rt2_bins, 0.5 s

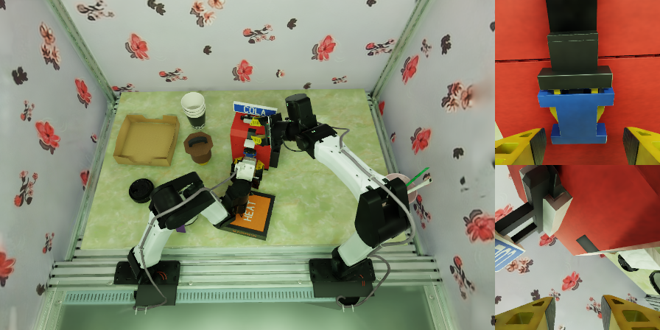R 381 -36 248, 41 76 -50, -70 -9 -71, 31. L 358 -23 95, 97 -23 -10, -24 -97 -1, 55. Camera -158 -15 985, 49 0 -87, -1 -100 -1

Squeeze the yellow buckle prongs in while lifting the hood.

0 128 128 128 128 128 128 172 127 127 128 128 128 127 104
